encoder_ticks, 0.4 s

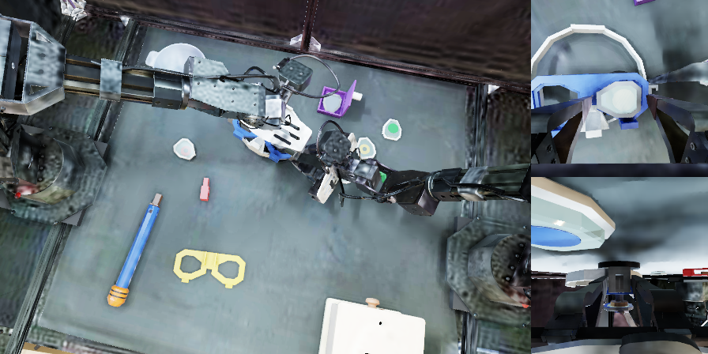R joints -20 20 48 -1 -41 1, 149 -38 30, 29 83 -47, -94 33 0, 26. L joints 18 21 4 12 51 -60, 169 16 72, 22 -18 -96, -36 -93 9, 60. Camera -101 -10 727, 26 5 -96, 21 -98 1
1819,2275,2589,2041,1585,2055,26,2249,2290,2097,2182,2626,1365,60

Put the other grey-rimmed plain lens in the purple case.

1819,2275,2589,2041,1585,2055,0,2249,2290,2097,2182,2626,1365,5
